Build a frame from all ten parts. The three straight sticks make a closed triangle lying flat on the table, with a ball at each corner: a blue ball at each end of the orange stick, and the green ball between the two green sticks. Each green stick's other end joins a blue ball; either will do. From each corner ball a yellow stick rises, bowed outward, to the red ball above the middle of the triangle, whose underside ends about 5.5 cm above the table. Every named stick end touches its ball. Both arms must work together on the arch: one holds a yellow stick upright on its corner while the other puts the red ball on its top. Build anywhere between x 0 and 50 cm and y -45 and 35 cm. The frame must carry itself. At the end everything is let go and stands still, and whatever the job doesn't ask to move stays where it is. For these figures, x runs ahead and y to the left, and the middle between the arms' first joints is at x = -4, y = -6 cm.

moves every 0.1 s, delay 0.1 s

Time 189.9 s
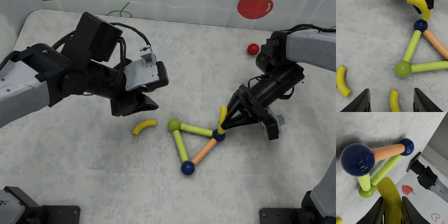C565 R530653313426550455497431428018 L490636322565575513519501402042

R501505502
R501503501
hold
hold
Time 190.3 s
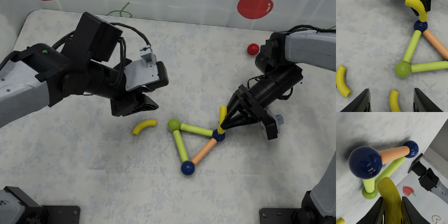C565 R531655313427551455498432427018 L490636322565575513519501402042

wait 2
R500500499
R500501499
R500502499
R500503500
R500503500
R500503500
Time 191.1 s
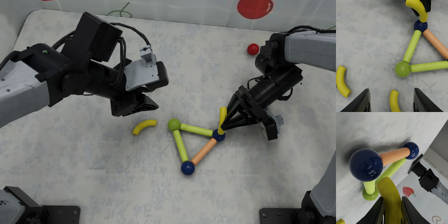C565 R531656313427551455498432427018 L490636322565575513519500402042

R500503500
R500503501
R500503501
R500502501
R500502501
R500502501
R500502501
R500502501
hold
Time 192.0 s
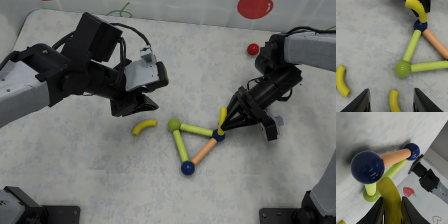C565 R531656313427551455497431427018 L490636321565575512519500402042

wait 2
R499502501
R499502501
R499503501
R499504501
R499504501
R500505501
R500502500
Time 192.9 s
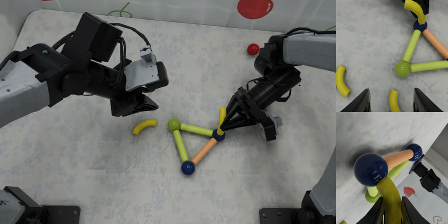C565 R531657313426550455498432427018 L490636321565575512519500402042

R500502500
R500502500
R500502500
R500502500
R500502500
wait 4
R500500500500500500519 L498505499500499500500
R500499500500500500519 L496509499500497499500
R500498500500500500515 L495514499500495499500
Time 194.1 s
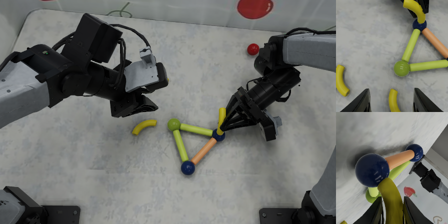C565 R531659314427552455498433426035 L489638320564576511519499402042

R499493498 L495513503502493497500
R506486502 L495515505503491497492
R514480506497501501500 L493517507504489496492
R521476508500498498500 L492519509505487496495
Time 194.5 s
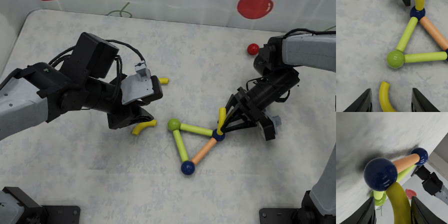C565 R532660315427553456498434425036 L487646317564576513524496403035

R525473508502494496500 L492519511506486496500
R529474496505489493500 L493516514507486496500
R535476487507486490500 L494512516507486496500
R541478478508485489500 L496507517507488496500
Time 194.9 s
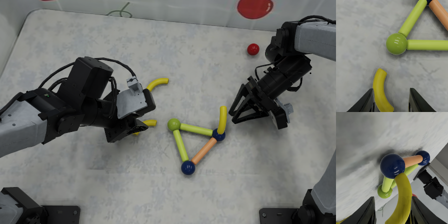C565 R539658319433560456498439420036 L483654315563576518533496406034

R545475476510485490500 L497504516507489496500
R540475475509487492500 L499501516506491497500
R540478472507487492500 L499500514506492497500
R540481471507487492500 L499499513505493498500
